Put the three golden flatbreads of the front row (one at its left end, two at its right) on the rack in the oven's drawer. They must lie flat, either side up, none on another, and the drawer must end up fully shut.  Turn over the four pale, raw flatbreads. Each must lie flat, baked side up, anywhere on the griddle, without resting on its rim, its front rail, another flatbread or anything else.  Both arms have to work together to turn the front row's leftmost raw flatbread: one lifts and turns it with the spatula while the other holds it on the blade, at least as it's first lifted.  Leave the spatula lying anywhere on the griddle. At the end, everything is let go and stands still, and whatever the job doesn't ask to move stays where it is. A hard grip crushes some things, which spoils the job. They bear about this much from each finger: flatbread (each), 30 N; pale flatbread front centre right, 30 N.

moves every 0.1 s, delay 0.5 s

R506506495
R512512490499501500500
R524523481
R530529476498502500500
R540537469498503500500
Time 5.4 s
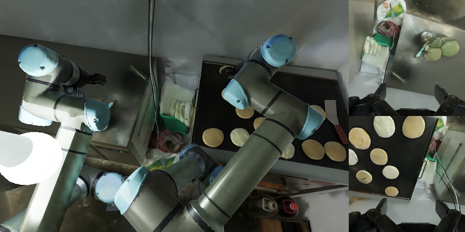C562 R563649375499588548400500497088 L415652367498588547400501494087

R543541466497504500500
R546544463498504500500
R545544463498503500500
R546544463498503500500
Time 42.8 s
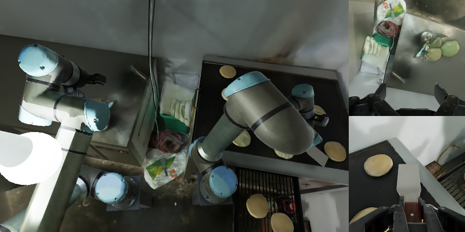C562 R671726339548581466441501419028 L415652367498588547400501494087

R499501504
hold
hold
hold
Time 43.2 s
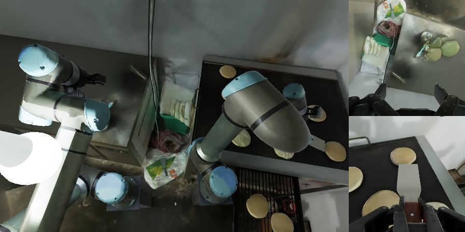C562 R670727348555580478461502408028 L415652367498588547400501494087

R504499499501500503490
R509498497502500507490
R515501494503500511490
R517506493504500512490
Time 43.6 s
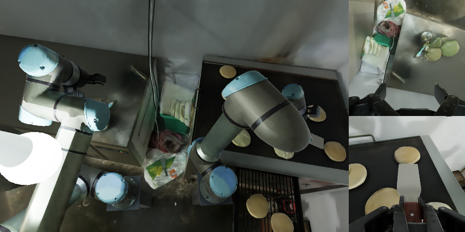C562 R670727349556580479463502407028 L415652367498588547400501494087

R518515493502500508490
R518522493501500503490
R524521490499500497490
R532515487498500493490
R536513485496500492490
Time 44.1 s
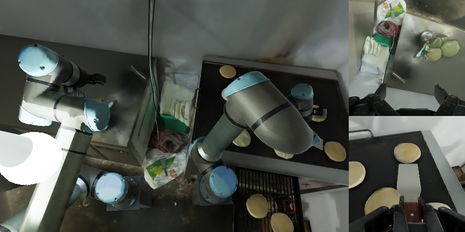C562 R674728347546587482463501407028 L415652367498588547400501494087

R537512486496500492490
R536511486497501493490
R535510486498501493490
R534509486498500494490
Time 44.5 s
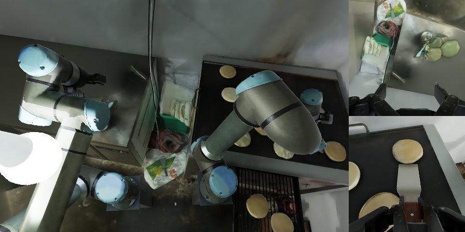C562 R682735344547586482463501407028 L415652367498588547400501494087

R533508486498500495490
R532506487498500496490
R530505488499500496490
R527504489499500497490
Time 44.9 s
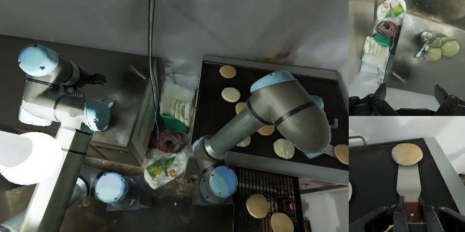C562 R695739339555581478463500407028 L415652367498588547400501494087

R523504491499500498490
R511504496498501495490
R499505500497500492490
R487500504496500489490
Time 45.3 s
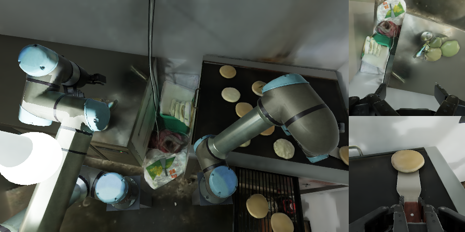C562 R707741334560577477463500407028 L415652367498588547400501494087

R483495506495500488490
R483489507496500491490
R485487506497500494490
R491490503
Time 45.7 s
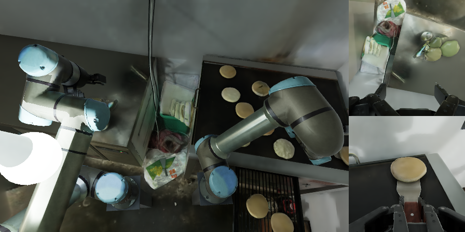C562 R712742332564572475462501407028 L415652367498588547400501494087

R496494501
hold
hold
hold
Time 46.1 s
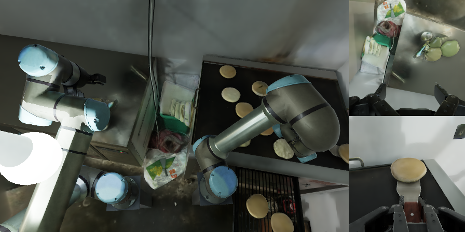C562 R706740334572563471463500407028 L415652367498588547400501494087

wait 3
R499498497501504501490
R497497494501508502490
R494494488502515504490
R492493485503519505490
R491490478504526505490
R490490475505530506490
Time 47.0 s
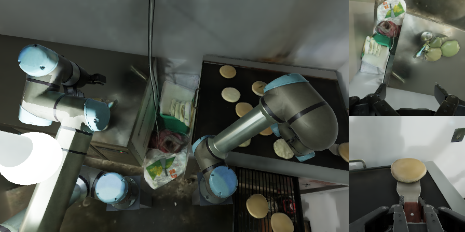C562 R705738334572562470462500408028 L415652367498588547400501494087

R488490472505534505490
R488491470506535505490
R488494469505536503490
R488495469504536502490
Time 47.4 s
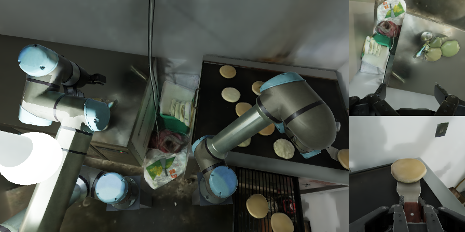C562 R702736329560568457441501419028 L415652367498588547400501494087

R487499470502536501490
R487500470502536501490
R487504470501537500490
R487505470501537500490
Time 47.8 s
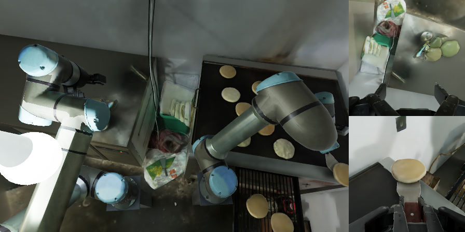C562 R697733318532574441412501452028 L415652367498588547400501494087

R487506470500536500490
R487505470501536501490
R487506470501536500490
R487507471501537500490
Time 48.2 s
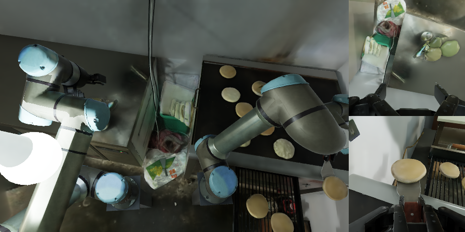C562 R692732307502576435400501497028 L415652367498588547400501494087

R487510471501536500490
R487511471501536501490
R487515471501536500490
R487517471500537500490
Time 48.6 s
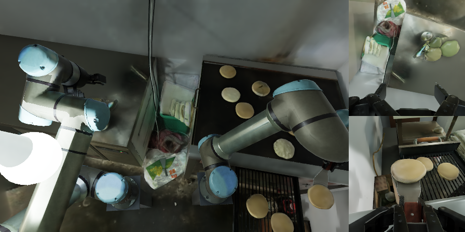C562 R687734296473577442410501543028 L415652367498588547400501494087

R488521471500537500490
R488521471500536501490
R488523472500536502490
R487524472500536503490
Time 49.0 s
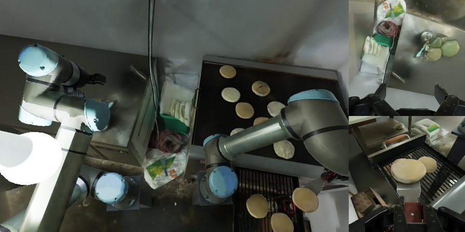C562 R682737285450578461439500579028 L415652367498588547400501494087

R487528472501537505490
R487529472501536505490
R487531473502536507490
R488532473503535507490
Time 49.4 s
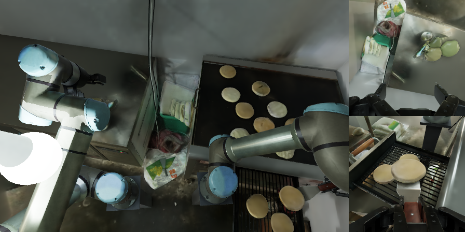C562 R678744275438578488482500598028 L415652367498588547400501494087

R488532475504534507490
R488531476503533506490
R487515489496521495490
R487501500488510485490
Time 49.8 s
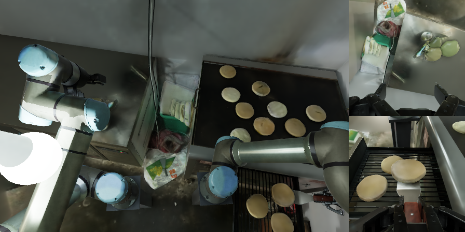C562 R674754264436574519528500596028 L415652367498588547400501494087

R489488508483501479490
R493488506484500480490
R502487499487499484490
R511486492489500486490
